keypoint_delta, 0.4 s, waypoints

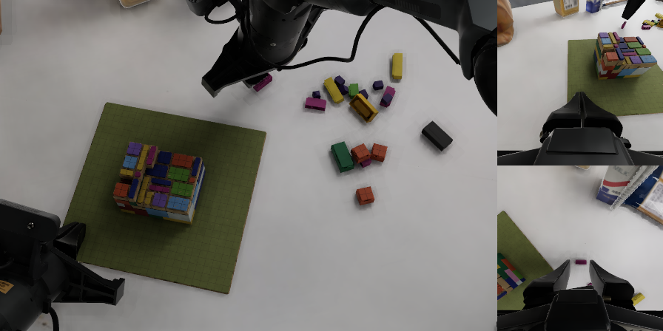R -3 648 405, -12 98 15, 75 -1 66, 34. L -201 674 216, 22 68 70, 96 0 -29, 0. Camera 688, -2 92 40, 100 2 0

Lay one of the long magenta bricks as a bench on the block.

R491494512517504471524504477 L499502501499505493500505493
